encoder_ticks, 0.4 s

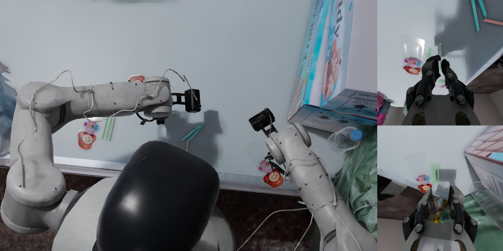R joints -29 -44 5 -91 -37 -3 70, 391 -240 95, 10 -7 -99, 82 -55 12, 40. L joints 39 -61 -8 -82 40 -5 -68, 344 144 48, 0 -1 -100, -87 -48 1, 2. Camera 111 -56 1737, 14 6 -99, 41 -91 0
1720,1553,2104,1008,1622,2018,2850,40,2489,1354,1952,1116,2508,1989,1274,2

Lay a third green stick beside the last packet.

1720,1553,2104,1008,1622,2018,2850,40,2461,1419,2018,1146,2604,1769,1401,0
